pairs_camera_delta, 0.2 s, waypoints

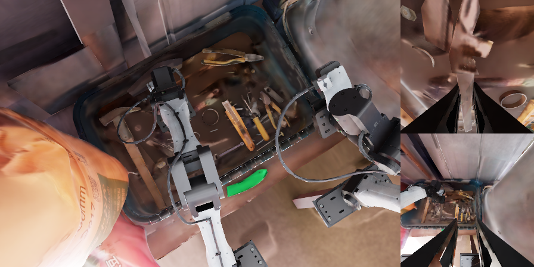R 234 -80 1075, -36 -48 80, 85 -52 8, 35. L -69 -39 1511, 1 17 99, 88 -48 7, 24. Camera 2222, 0 -15 -99

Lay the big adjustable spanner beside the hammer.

R: position x=+0 y=+0 z=+0 grip=+1 | L: position x=+0 y=-1 z=+0 rotation rx=+0.4 ry=-0.3 rz=+0.0 grip=+17
